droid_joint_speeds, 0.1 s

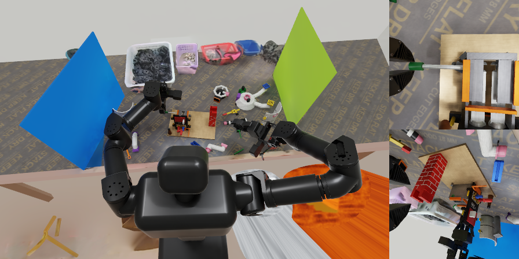R joints -7 -119 31 -126 22 -15 -20, 410 -252 205, 58 69 -44, 7 49 87, 26. L joints -79 21 -77 -62 -18 33 -91, 593 150 71, 0 2 -100, -99 12 1, 12. Camera -167 -34 1178, 49 0 -87, -3 -100 -1

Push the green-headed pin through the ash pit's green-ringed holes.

[0.00, 0.00, 0.00, 0.00, 0.00, 0.00, 0.00, 0.71, -0.01, -0.01, -0.01, -0.02, -0.02, 0.02, -0.01, 1.00]
